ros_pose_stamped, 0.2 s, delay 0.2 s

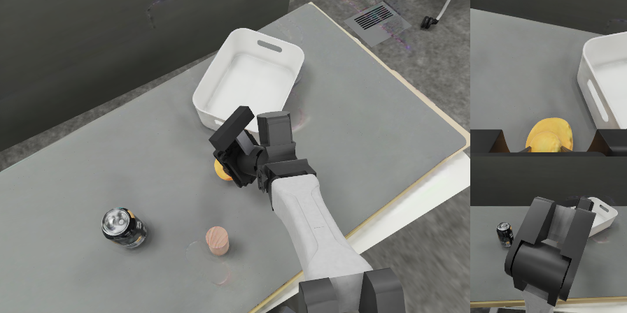R 329 -233 78, 77 -1 -64, -3 -100 -2, 30. Camera 149 -1 759, 25 -34 -91, -81 -58 -1
pose: {position: {x: 0.3294, y: -0.2332, z: 0.0780}, orientation: {x: -0.905, y: 0.018, z: -0.424, w: 0.003}}
gripper: {position: 0.0300}

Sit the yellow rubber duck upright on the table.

pose: {position: {x: 0.3853, y: -0.2105, z: 0.0761}, orientation: {x: -0.903, y: -0.010, z: -0.430, w: 0.013}}
gripper: {position: 0.0197}
